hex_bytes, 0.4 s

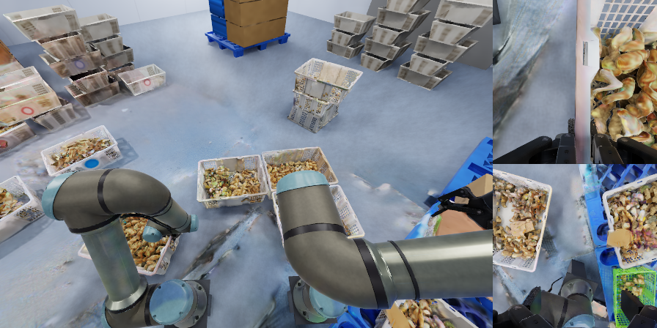R 530 493 169, -19 98 -7, 37 1 -93, 88. L -425 1077 336, -5 98 -21, -98 -1 21, 15. Camera 1238, -1 78 63, 100 1 0

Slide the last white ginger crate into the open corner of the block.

80080080080080080000680278B800800800800FEE
